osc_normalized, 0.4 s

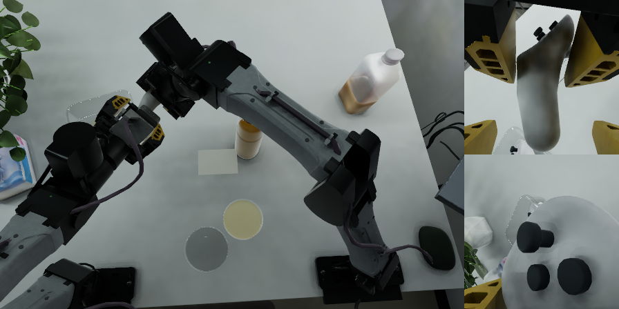R 381 135 187, 30 54 -79, -47 -63 -62, 48. L 334 169 184, 85 -37 -37, -52 -70 -50, 70. Camera 47 5 719, 34 -4 -94, -5 -100 3

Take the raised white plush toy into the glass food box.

[0.000, 0.000, 0.000, 0.000, 0.000, 0.000, 0.91, 0.061, -0.023, -0.032, -0.003, 0.003, 0.007, -0.50]
